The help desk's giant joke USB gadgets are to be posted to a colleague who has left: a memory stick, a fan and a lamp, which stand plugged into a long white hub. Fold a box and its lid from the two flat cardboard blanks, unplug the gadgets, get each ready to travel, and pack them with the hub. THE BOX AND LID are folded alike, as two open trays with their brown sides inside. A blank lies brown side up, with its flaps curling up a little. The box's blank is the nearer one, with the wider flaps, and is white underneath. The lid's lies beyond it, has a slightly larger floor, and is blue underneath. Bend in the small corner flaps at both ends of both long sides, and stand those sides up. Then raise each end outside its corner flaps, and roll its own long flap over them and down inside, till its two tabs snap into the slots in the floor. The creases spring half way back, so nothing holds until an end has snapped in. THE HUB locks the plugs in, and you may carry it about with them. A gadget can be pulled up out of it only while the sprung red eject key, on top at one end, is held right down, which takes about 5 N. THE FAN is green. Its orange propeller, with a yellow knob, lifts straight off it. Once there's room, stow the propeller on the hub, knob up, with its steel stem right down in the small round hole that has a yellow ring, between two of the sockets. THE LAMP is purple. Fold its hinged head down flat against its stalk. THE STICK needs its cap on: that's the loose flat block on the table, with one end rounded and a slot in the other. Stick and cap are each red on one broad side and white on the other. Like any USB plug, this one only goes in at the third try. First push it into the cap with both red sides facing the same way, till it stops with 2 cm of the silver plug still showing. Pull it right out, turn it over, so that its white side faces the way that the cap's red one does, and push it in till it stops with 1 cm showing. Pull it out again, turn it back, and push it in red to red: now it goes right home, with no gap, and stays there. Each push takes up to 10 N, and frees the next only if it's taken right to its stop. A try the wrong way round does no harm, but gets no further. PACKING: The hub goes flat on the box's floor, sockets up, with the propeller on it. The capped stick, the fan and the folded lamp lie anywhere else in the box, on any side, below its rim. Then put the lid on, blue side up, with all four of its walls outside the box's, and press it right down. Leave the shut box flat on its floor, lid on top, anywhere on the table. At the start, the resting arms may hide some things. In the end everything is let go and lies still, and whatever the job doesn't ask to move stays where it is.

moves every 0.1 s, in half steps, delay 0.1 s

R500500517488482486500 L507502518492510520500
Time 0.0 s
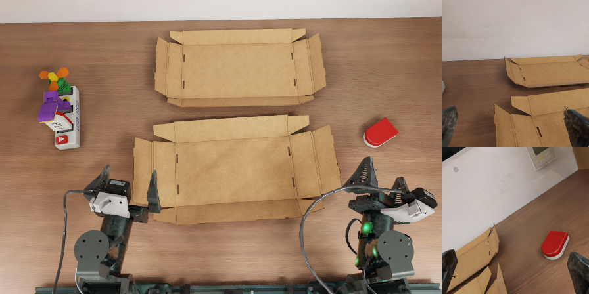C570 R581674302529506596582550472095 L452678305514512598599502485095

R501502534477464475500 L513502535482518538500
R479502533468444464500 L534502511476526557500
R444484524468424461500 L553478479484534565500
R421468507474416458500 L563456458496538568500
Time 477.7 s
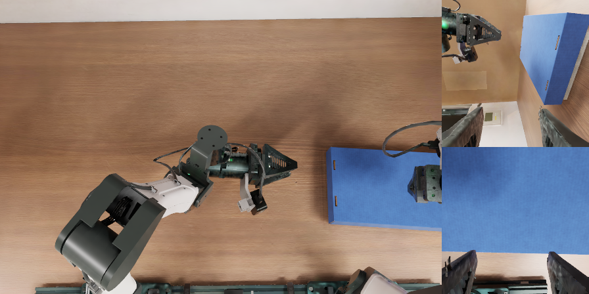C570 R602680293500599516600502492060 L537683305599515498485599497050

hold
hold
hold
hold
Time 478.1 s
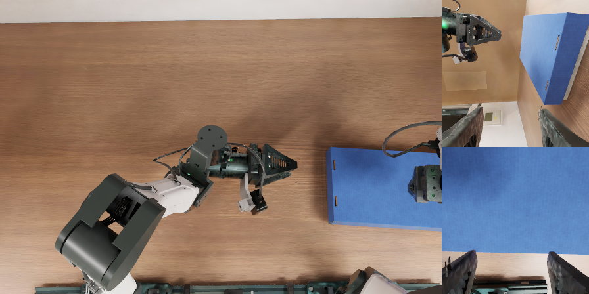C570 R602680293500599516600502492060 L537683305599515498485599497050

done
